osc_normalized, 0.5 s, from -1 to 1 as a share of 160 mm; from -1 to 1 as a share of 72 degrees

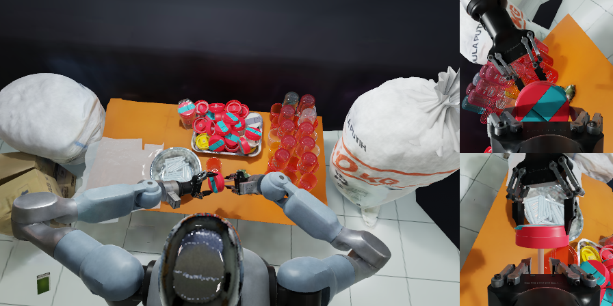R 406 -10 181, 28 60 -75, 89 13 44, 29. L 397 29 194, 36 -79 -50, -64 18 -75, 82. Camera 2 -43 1387, 41 2 -91, 5 -100 0

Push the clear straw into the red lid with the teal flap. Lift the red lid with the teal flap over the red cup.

[0.032, -0.244, 0.012, 0.147, 0.131, -0.166, -0.94, -0.048, 0.047, 0.065, 0.165, 0.130, 0.084, 0.22]
